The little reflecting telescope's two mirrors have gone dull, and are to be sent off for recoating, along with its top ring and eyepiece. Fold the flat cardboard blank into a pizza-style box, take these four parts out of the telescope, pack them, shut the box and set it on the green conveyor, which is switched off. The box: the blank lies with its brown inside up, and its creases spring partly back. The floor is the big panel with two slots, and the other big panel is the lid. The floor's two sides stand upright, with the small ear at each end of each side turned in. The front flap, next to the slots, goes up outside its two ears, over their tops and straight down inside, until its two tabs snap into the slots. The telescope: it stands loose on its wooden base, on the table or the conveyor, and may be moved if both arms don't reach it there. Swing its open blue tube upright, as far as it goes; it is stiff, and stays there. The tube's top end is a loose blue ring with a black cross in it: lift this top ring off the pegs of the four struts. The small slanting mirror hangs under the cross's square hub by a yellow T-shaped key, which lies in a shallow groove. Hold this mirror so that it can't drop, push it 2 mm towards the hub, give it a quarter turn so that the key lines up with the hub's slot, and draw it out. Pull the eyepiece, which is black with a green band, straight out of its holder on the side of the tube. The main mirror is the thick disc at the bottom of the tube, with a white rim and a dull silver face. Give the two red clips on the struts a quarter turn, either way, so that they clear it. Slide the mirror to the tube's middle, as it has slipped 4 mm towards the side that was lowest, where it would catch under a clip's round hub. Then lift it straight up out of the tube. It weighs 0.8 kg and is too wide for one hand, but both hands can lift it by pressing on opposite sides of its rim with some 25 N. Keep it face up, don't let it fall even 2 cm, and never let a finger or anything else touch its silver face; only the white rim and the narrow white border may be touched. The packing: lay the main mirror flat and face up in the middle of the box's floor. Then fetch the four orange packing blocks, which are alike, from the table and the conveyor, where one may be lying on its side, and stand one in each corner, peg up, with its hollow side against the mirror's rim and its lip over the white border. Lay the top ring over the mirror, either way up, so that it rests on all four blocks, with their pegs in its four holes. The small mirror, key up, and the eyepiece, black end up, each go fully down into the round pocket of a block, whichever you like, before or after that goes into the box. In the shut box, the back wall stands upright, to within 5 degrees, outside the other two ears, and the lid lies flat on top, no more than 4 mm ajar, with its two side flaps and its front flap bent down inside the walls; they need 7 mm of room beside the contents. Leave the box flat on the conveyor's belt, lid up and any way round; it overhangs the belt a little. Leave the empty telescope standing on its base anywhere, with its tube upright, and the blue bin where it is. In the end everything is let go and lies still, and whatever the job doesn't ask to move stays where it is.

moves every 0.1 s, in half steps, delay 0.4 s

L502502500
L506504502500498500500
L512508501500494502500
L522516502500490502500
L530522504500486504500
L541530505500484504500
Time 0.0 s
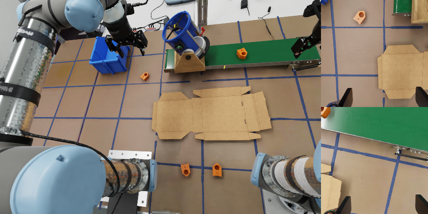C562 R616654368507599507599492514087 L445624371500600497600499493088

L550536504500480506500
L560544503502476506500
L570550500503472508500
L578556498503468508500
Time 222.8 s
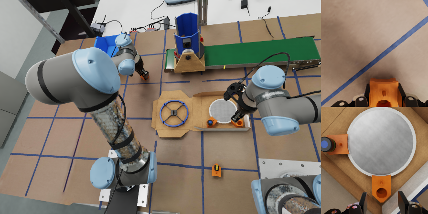C562 R552694322498600502575500566046 L427711409500600500428500569038

hold
L502490498
L502478498
L502466498
L500456500
L500448502
L500454502
L500454502
L500452502
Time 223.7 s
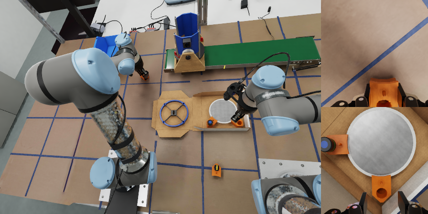C562 R552694323498600502575500566046 L427709408500600500428500570038

L500450502
L500448502
L500446502
L500454502
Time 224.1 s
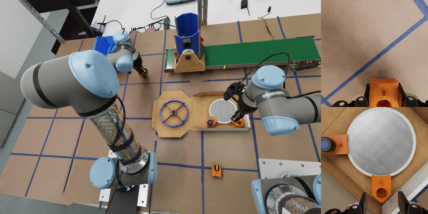C562 R552694323498600502575500566046 L427704408500600500428500570038

L500466502
L500476502
L500486502
L500490502
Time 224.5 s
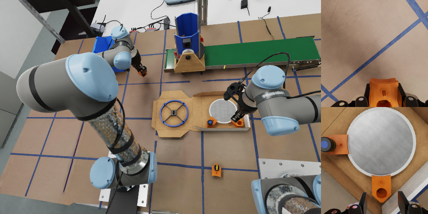C562 R552694323498600502575500566046 L427698408500600500428500570038

L500492502
L500494502
L500494500
hold
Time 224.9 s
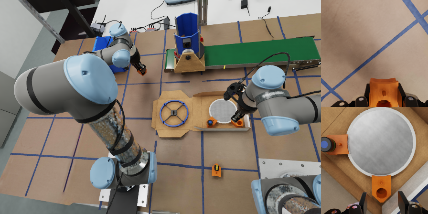C562 R552694323498600502575500566046 L427696408500600500428500570038

hold
hold
hold
hold
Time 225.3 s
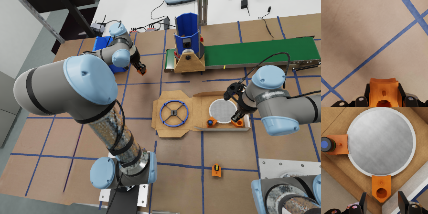C562 R552694323498600502575500566046 L427695409500600500428500569038

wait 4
R511496511500506500500
R543484537500518500500
R592466573498536498500
R651446606498554498500
R709428625496572498500
R679438602498560498500
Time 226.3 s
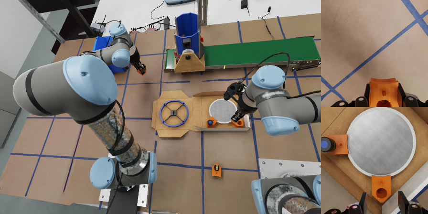C562 R552694323498600502576500565046 L427695408500600500428500569038

R712430595498568498500
R735426579498570498500
R691440557498556498500
R704436543498558498500
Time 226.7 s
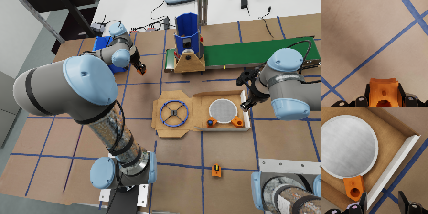C562 R567688334499600502587500550046 L427695408500600500428500569038

R691442526496554500500
R664450515498546500500
R619464506498534500500
R574478502498520500500
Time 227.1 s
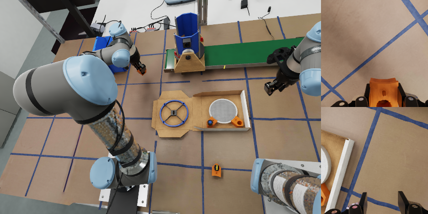C562 R592680344500600501597500525046 L427695408500600500428500569038

R540488501500510500500
R520494500
R510496501
R504498500
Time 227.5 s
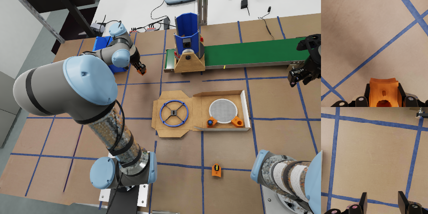C562 R613674347500600500600500505046 L427695408500600500428500569038

hold
hold
hold
hold
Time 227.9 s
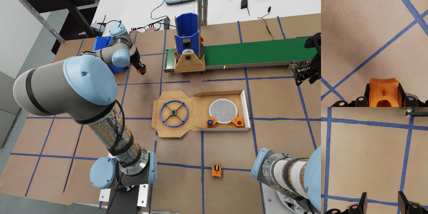C562 R615673347500600500600500503046 L427695408500600500428500569038

L527482492
L595434464500502500490
L684368419
L670376422
L724332371500506500490
L670370394
L696342347
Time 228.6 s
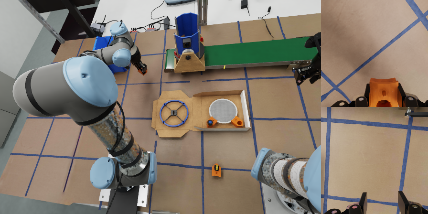C562 R615673347500600500600500503046 L434691406500600500428500570038

L644380378
L650368349500504500490
L623386361
L591414392
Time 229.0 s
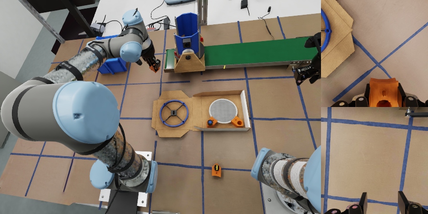C562 R615673347500600500600500503046 L458674393500600500430500571038

L558444427
L531468459
L514484479
L505492490
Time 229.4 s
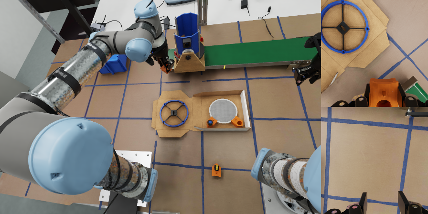C562 R615673347500600500600500503046 L475659377500600500431500572038

L502494496
hold
hold
hold
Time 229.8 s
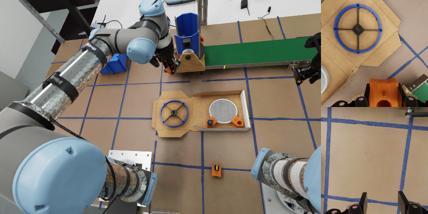C562 R615673347500600500600500503046 L478656372500600500431500572038

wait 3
L520508504
L573528508
L651562508500502500490
L740602494500504500490
L712590491
L766622462
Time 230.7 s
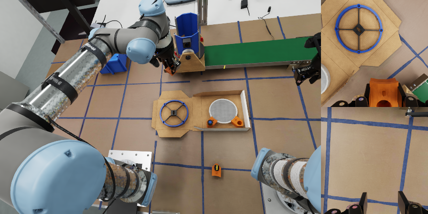C562 R615673347500600500600500503046 L479655371500600500431500572038

L700594464
L743624432500504500490
L686598441
L718622412
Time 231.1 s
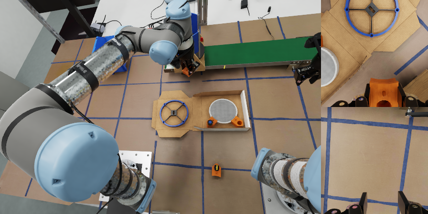C562 R615673347500600500600500503046 L504665372500600500432500573038

L663594428
L671604410500504500490
L642592418
L605570435
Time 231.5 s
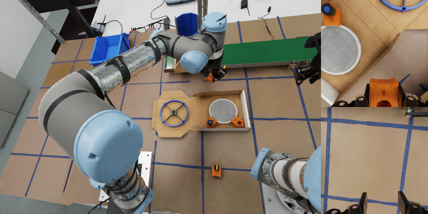C562 R615673347500600500600500503046 L530678365500600500433500574038

L569548456
L536528475
L519514486
L509508493
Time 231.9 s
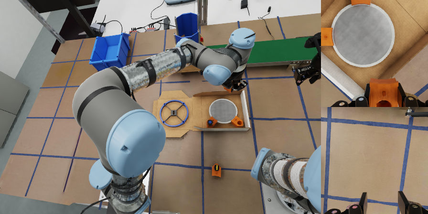C562 R615673347500600500600500503046 L550689356500600500434500575038

L504506496
L502504498
hold
hold
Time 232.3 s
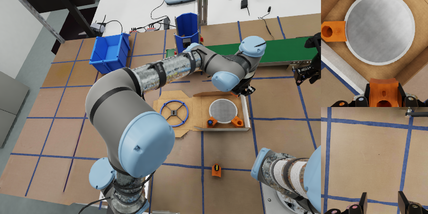C562 R615673347500600500600500503046 L554692353500600500434500575038

hold
hold
hold
L498512500498500502490
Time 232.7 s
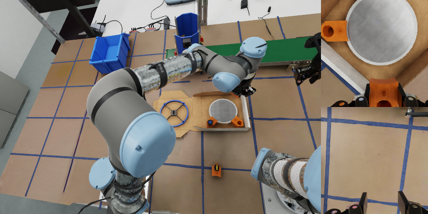C562 R615673347500600500600500503046 L554693352500600500434500575038

L500524498
L500534498496500504490
L500542498
L502542498
L502540498
L502538498
L500538498
L500534498
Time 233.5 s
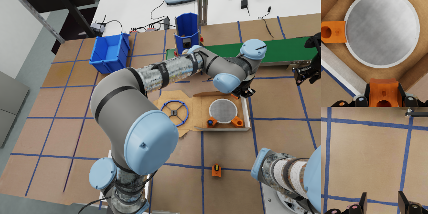C562 R615673347500600500600500503046 L554697352499600499434500575038

L500532498
L500530498
L500526500
L500524500
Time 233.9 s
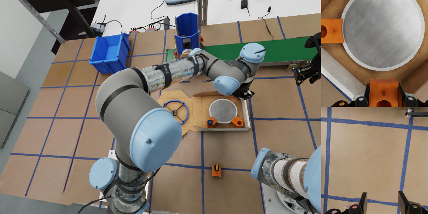C562 R615673347500600500600500503046 L555701352499600499434500575038

L500522500
L500520500
L498518498
L496516498
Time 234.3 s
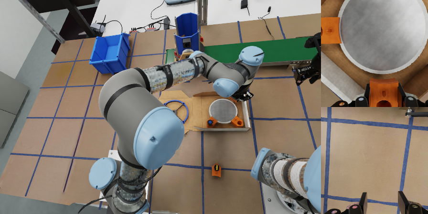C562 R615673347500600500600500503046 L555704352498600499434500575038

L496514496
L496512496
L496510496
L496508498
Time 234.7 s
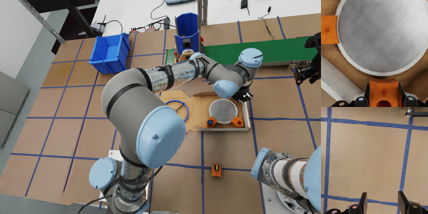C562 R615673347500600500600500503046 L555707352498600499434500575038

L496508496
L496508496
L496508496
L496506496
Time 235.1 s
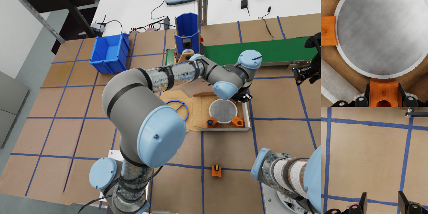C562 R615673347500600500600500503046 L554708352498600499434500575038

L496506498
L498508498
L498508500
L498506500
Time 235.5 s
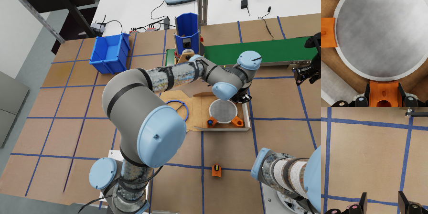C562 R615673347500600500600500503046 L554709351498600499434500575038

L498508500
L498508500
L498508500
L498506500
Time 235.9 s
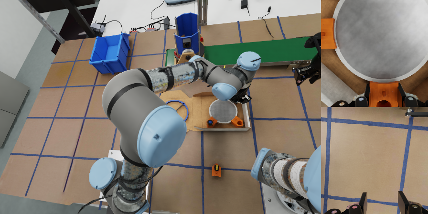C562 R615673347500600500600500503046 L554709351498600499434500575038

L498504500
hold
hold
hold
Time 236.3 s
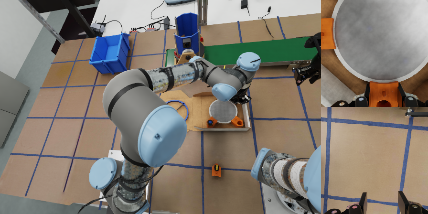C562 R615673347500600500600500503046 L554710351499600499434500575038

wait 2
L500502500498500502514
L500502500498500502509
L500502500498500502509
L500502500500500502509
L500502500500500500509
hold
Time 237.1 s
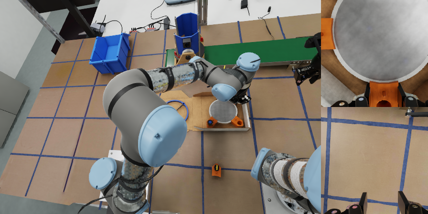C562 R615673347500600500600500503046 L554710351498600498434500575038

hold
hold
hold
hold
